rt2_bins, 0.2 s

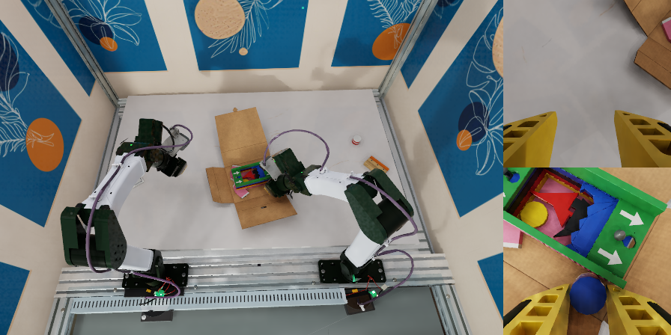R 299 -78 32, 37 36 -85, 70 -71 1, 30. L 340 258 135, 45 -12 -89, -56 -81 -17, 52. Camera -170 -9 956, 50 1 -86, -2 -100 -2

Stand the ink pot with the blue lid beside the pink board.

0 129 128 129 128 128 128 203 128 128 128 128 128 128 112
